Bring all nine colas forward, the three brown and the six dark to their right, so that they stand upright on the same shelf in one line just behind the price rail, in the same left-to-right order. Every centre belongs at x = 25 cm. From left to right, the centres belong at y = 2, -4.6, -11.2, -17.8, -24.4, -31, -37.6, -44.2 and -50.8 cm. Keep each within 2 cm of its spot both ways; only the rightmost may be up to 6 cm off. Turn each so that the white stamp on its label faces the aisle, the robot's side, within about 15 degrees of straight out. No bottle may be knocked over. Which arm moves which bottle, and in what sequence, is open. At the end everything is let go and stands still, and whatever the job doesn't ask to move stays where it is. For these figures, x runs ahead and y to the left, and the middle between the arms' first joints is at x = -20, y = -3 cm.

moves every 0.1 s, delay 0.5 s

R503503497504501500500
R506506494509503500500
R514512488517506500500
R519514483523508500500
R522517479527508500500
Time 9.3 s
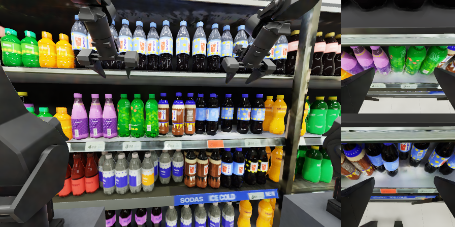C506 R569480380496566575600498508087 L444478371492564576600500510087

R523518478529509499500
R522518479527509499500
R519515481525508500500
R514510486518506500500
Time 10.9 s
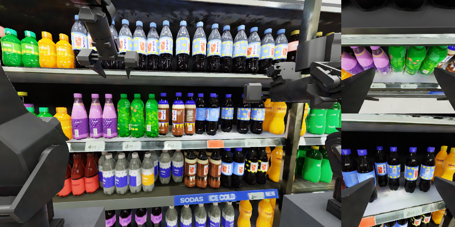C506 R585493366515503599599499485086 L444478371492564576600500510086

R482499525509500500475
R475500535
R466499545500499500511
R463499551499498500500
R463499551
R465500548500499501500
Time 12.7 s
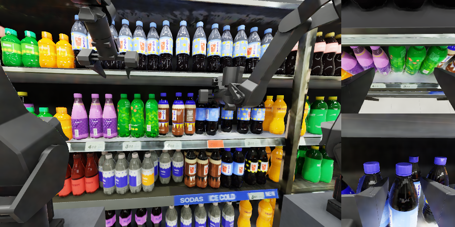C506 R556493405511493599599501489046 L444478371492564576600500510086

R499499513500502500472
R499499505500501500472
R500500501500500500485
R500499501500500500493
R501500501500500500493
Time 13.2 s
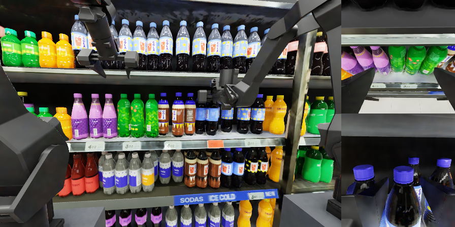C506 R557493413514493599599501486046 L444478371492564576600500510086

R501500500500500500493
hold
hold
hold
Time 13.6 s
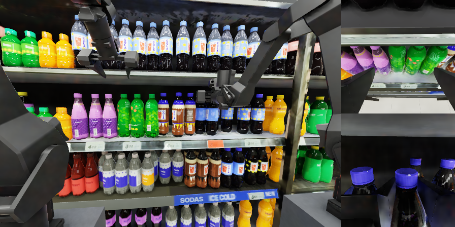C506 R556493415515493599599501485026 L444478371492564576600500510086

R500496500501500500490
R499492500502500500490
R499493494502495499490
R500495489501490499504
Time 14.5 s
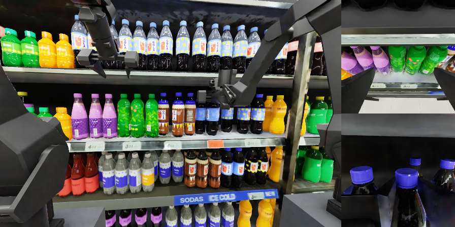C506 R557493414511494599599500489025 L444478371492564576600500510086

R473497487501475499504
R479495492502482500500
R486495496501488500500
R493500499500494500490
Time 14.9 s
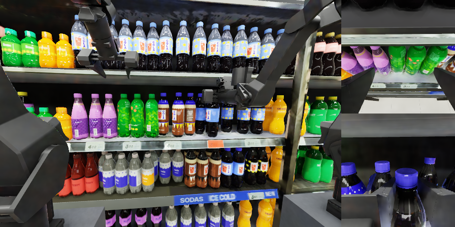C506 R552493406480494598598500520025 L444478371492564576600500510086

R497503499500497499490
hold
R499500500500499500504
hold
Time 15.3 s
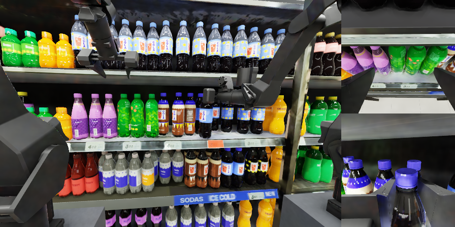C506 R543493401451494587587501549025 L444478371492564576600500510086

hold
R500499500501500500490
hold
R500500500500500500522
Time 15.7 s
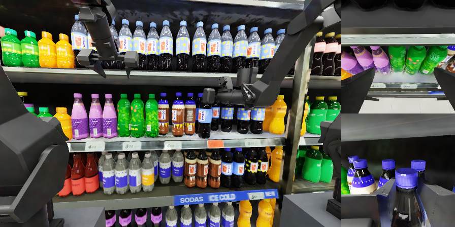C506 R542493401448493585585501552025 L444478371492564576600500510086

R501500500500500500522
R507500495500502500516
R512500490500503500500
R521501487500505500500
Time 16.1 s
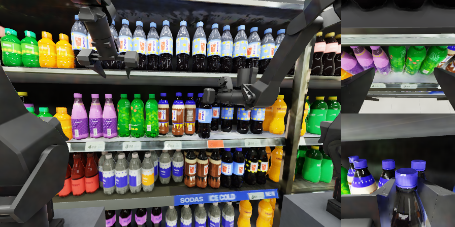C506 R542493401448493585585501552025 L444478371492564576600500510086

R526501487500506500500
R537501498500510500500
R544500508500514500500
R555500516500518500500
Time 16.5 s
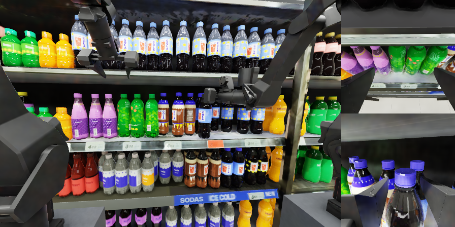C506 R543493400449493586586501551045 L444478371492564576600500510086

R562500520500521500500
R566499520500522500500
R566499518500522500500
R566500516500522500500
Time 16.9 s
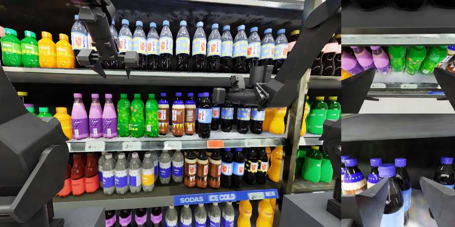C506 R555493397459493591591501541045 L444478371492564576600500510086

R567500516500522501500
R564500515500521501500
R561500513500520501500
R551499511500517500500
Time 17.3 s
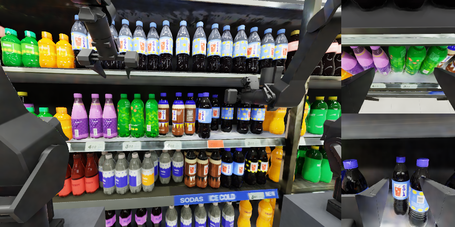C506 R580493405486493599599501514045 L444478371492564576600500510086

R542500509500514500500
R530500506500510500500
R521500504500507500500
R509500502500503500500
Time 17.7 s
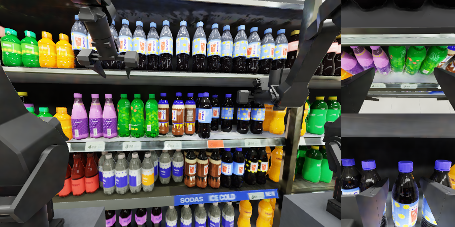C506 R606493411516493599599501484045 L444478371492564576600500510086

R503501501
hold
hold
hold
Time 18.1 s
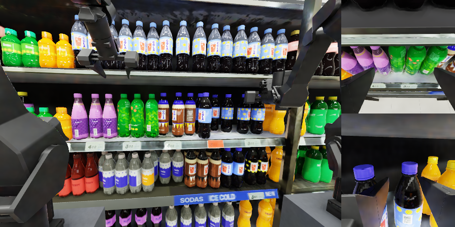C506 R622493414533493594594501467045 L444478371492564576600500510086

R505499511500501500500
R509498521
R509498524
R506500522
R504500513500499500473
R502501505500499500473
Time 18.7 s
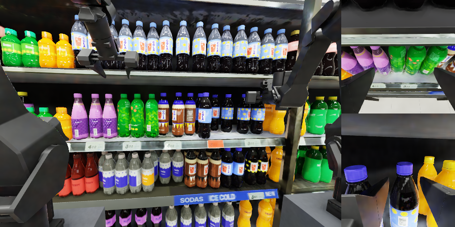C506 R624493415535493594594501465045 L444478371492564576600500510086

R501500501500500500485
R500500501500500500493
R500500500500500500493
R500500500500500500493
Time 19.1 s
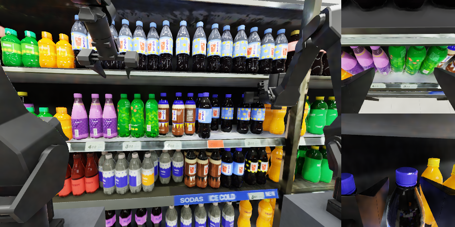C506 R627493424535493593594501465039 L444478371492564576600500510086

R501496500501501500490
R501491500502501499490
R502493495502504499490
R505495491501508500490
R511496481501516500490
R516496474501522500490
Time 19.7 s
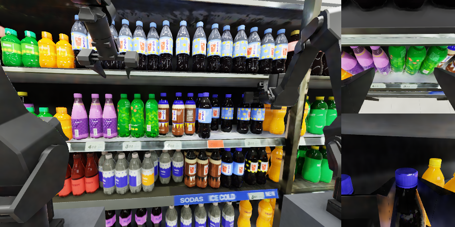C506 R627493424535493594594501465026 L444478371492564576600500510086

R516497472502522501490
R515497475502520501490
R511496483501514500490
R508496488501509500490
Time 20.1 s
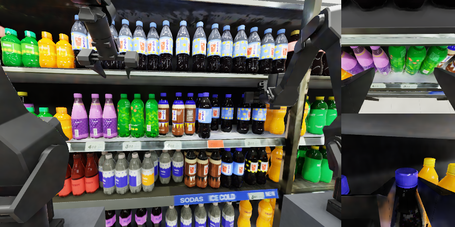C506 R629493422542494590591501458026 L444478371492564576600500510086

R504500494501504500490
R501504497500502501490
R500502499
hold
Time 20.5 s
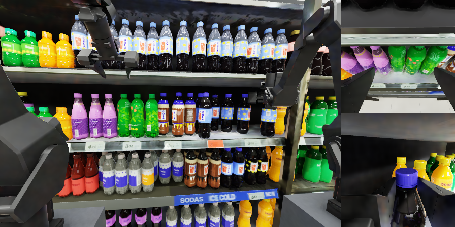C506 R635493412566493575575500434026 L444478371492564576600500510086

hold
hold
hold
hold
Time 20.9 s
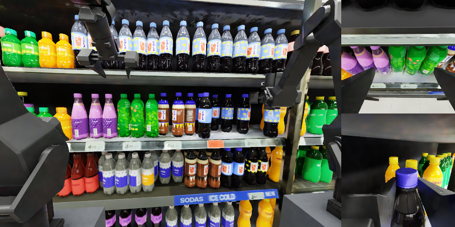C506 R636493410570493571571500429026 L444478371492564576600500510086

R500500500500499500517
R500501501500499500517
R500501502499491499513
R501499503499483499500
R500500502500478499500
R498500502500477499500
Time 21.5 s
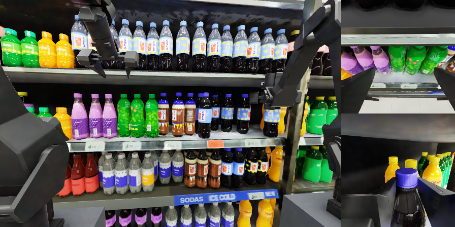C506 R636493409571493571571500429027 L444478371492564576600500510086

R498500501500485499477
R499499500500494499477
R500501500500508500489
R501500500500518501493
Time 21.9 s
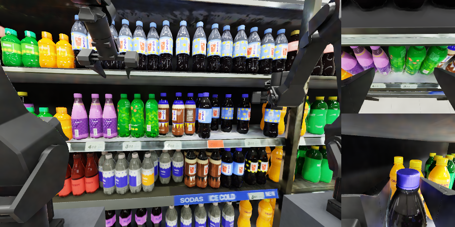C506 R637493410559493580581500441041 L444478371492564576600500510086

R502500499501522502493
R502500498501522501493
R502500499500514501516
R501500499500506500516
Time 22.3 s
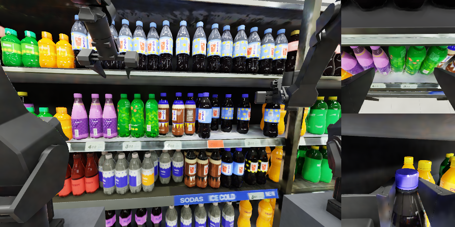C506 R636493411546493589589501454026 L444478371492564576600500510086

R501500500500492499512
R499500501500482499500
R498500501499477499500
R498500501499477499500
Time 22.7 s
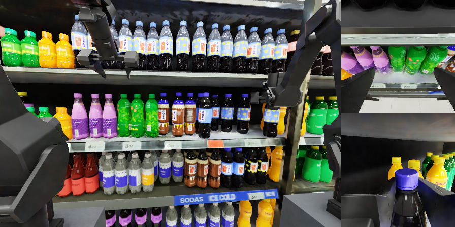C506 R636493410568493573573501432028 L444478371492564576600500510086

R498501501500486499477
R499501500500494500477
R500501500500508501489
R502500499500518501493
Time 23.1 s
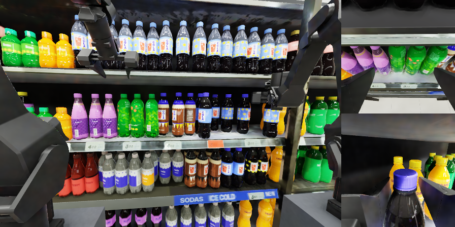C506 R637493410559493580581500441041 L444478371492564576600500510086

R502500498501523501493
R502501499501522501493
R501500499500514501517
R500500500500505501517
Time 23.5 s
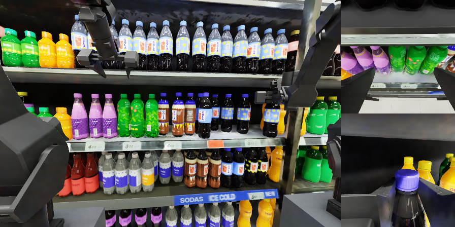C506 R636493411546493589589500454026 L444478371492564576600500510086

R500501501500491500512
R499500501500482499500
R498500501499478498500
R497499501499477498500
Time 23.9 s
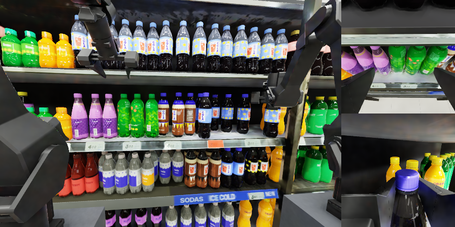C506 R637493410569493572572500431028 L444478371492564576600500510086

R498500500500485499477
R500500499500494500477
R500501500500508501489
R501500500501518501493
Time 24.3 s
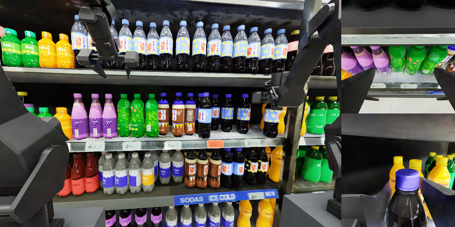C506 R637493410559493580580500441041 L444478371492564576600500510086

R502500499501522501493
R502501499500522501493
R502501499500514501516
R501501499500506501516
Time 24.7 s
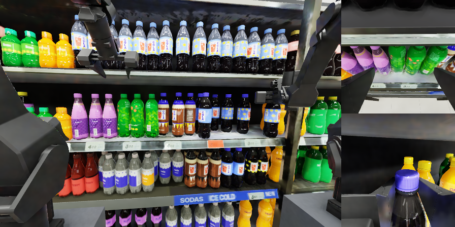C506 R636493410546493589589500454026 L444478371492564576600500510086

R500500500500492499512
R499500501500482499500
R498500501499477499500
R498500501499477499500
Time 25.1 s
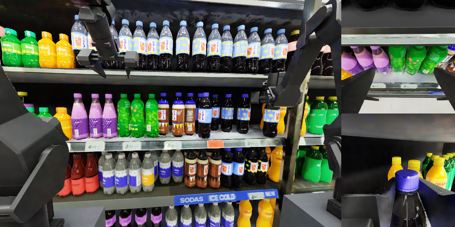C506 R636493410568493573573500432028 L444478371492564576600500510086

R498500501500486499477
R499500500500494499477
R500501500500508500489
R502501499500517501493
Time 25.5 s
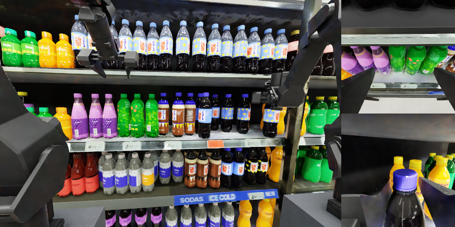C506 R637493410559493580581500441041 L444478371492564576600500510086

R502500499501523502493
R502500499501524502493
R501501499500514501490
R500501499500505500490
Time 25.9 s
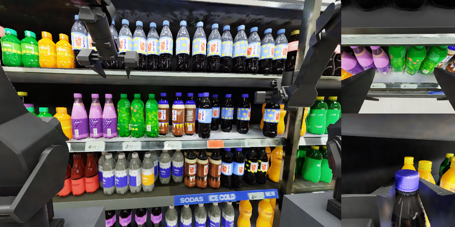C506 R636493411546493589589500454026 L444478371492564576600500510086

hold
R500500500500500500504
hold
hold
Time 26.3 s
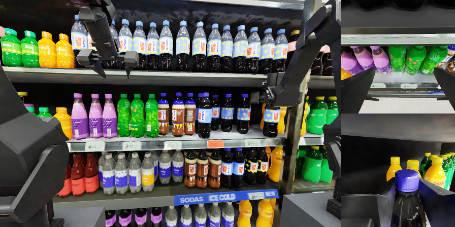C506 R637493410569493572572500430026 L444478371492564576600500510086

R500500500500499500522
R500500500500499500522
R496501494500499500515
R492501487500498500500
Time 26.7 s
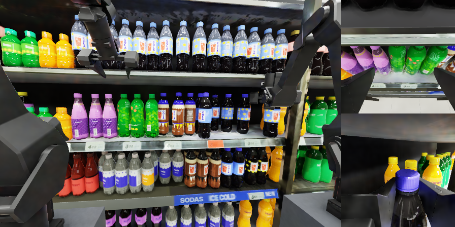C506 R637493410571493570570500429025 L444478371492564576600500510086

R484501484500495500500
R479500485500492500500
R471499493500487499500
R466500501500483499500
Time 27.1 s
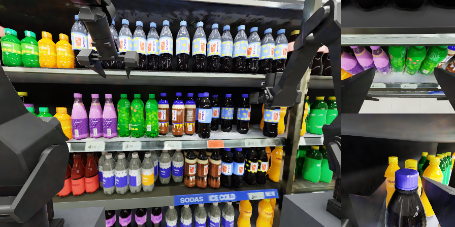C506 R636493410570493571571500429048 L444478371492564576600500510086

R460500513500475499500
R458499520500470499500
R462499521500471499500
R469499518500476499500
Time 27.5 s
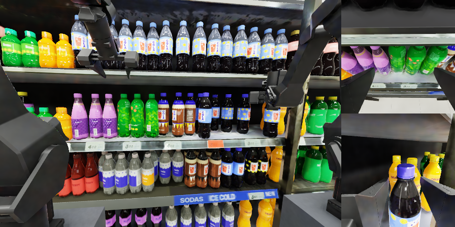C506 R630493404565493576576500435046 L444478371492564576600500510086

R479500513500483499500
R485500509500488499500
R493501504499494500500
R497500501
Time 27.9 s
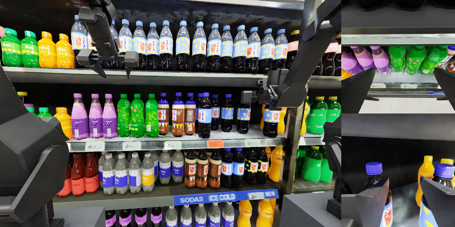C506 R614493410535493594594500465046 L444478371492564576600500510086

hold
hold
hold
R502499512
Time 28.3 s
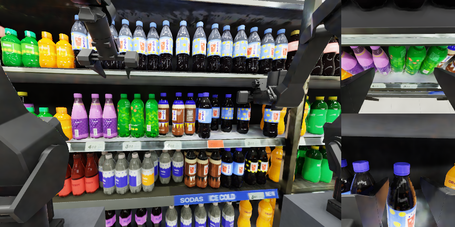C506 R606493414513493599599500487046 L444478371492564576600500510086

R503499523500501500500
R502498526
R500499523
R500500513500499500472
R500500505500499500472
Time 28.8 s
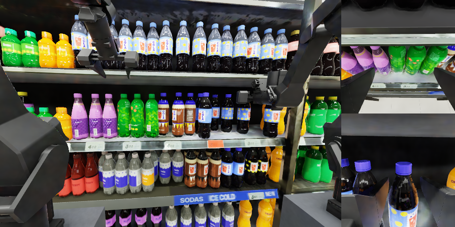C506 R606493415512493599599500488046 L444478371492564576600500510086

R500501501500499500485
R500500500500500500493
R501501500500500500493
R500501500500500500493
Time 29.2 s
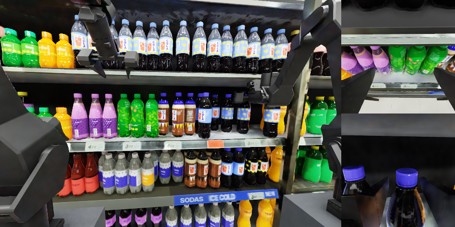C506 R606493424513493599599500487040 L444478371492564576600500510086

hold
R500496500501500500490
R501492500502501500490
R507493497502509500490
